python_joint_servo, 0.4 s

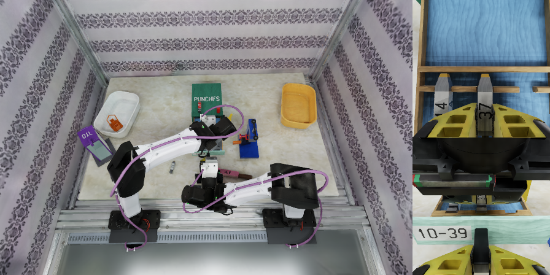R joints 84 101 49 -4 77 55, 198 8 134, 98 2 -18, 2 -100 0, 12. L joints -57 105 85 -53 -26 -53, 286 9 136, 52 2 -85, 2 -100 -2, 12. Camera -162 3 957, 49 1 -87, -1 -100 -2
right.servo_j([1.471, 1.761, 0.861, -0.066, 1.343, 0.964])
right.gripper.move(0.012)
left.servo_j([-0.994, 1.834, 1.489, -0.924, -0.448, -0.927])
left.gripper.move(0.012)

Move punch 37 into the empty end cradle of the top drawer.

right.gripper.move(0.000)
left.servo_j([-0.978, 1.853, 1.676, -1.150, -0.348, -0.938])
left.gripper.move(0.000)
